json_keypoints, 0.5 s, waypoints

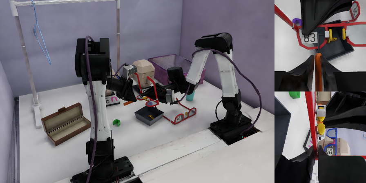R 290 -6 97, 1 99 -16, 17 15 97, 4. L 279 55 109, -10 -89 -44, -99 3 16, 12. Camera -466 417 610, 78 -39 -49, -45 -89 1
{"right": {"points": [288.9, -124.7, 115.1, 288.1, -8.0, 84.8, 292.3, -4.3, 108.3]}, "left": {"points": [291.4, 162.0, 162.0, 263.5, 55.4, 111.8, 295.5, 54.4, 106.5]}}

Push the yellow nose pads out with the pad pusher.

{"right": {"points": [288.9, -124.1, 115.6, 288.3, -7.1, 87.2, 291.8, -4.1, 106.7]}, "left": {"points": [282.0, 162.1, 162.2, 259.9, 55.3, 111.0, 279.6, 54.8, 107.6]}}
